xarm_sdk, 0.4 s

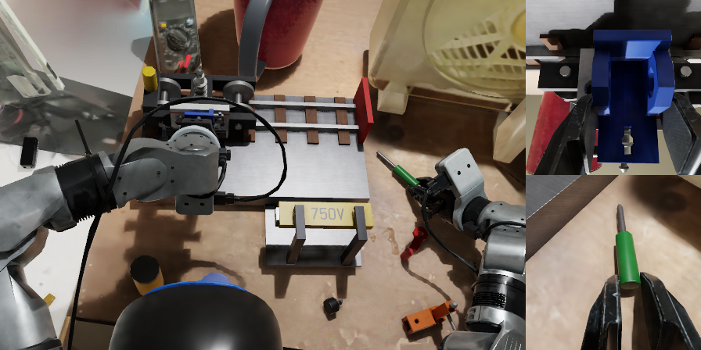R 344 -324 14, 68 44 -58, 55 -83 2, 14. L 385 13 104, 71 -2 -71, 4 100 0, 39. Camera -3 -2 716, 46 -10 -88, -5 -99 9
right.set_servo_cartesian([344.3, -323.9, 14.1, 178.1, -54.4, 35.0])
right.set_gripper_position(144)
left.set_servo_cartesian([385.2, 12.9, 103.8, 180.0, 44.9, 178.0])
left.set_gripper_position(399)

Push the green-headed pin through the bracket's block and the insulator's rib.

right.set_servo_cartesian([327.5, -309.6, 97.9, 159.2, -54.4, 65.5])
right.set_gripper_position(0)
left.set_servo_cartesian([385.2, 13.0, 103.6, 180.0, 44.8, 177.9])
left.set_gripper_position(0)
